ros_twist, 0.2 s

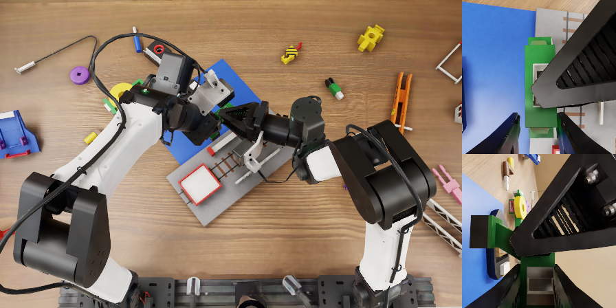R 365 40 116, 32 94 -12, 15 7 99, 25. L 352 69 113, 22 -44 -87, -75 -65 14, 28. Camera 29 21 890, 31 1 -95, -1 -100 -1

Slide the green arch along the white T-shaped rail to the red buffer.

right_twist: {linear: {x: 0.000, y: 0.000, z: 0.000}, angular: {x: 0.00, y: 0.00, z: 0.00}}
right_gripper: {position: 0.000}
left_twist: {linear: {x: -0.004, y: 0.001, z: -0.004}, angular: {x: 0.01, y: 0.01, z: 0.01}}
left_gripper: {position: 0.027}
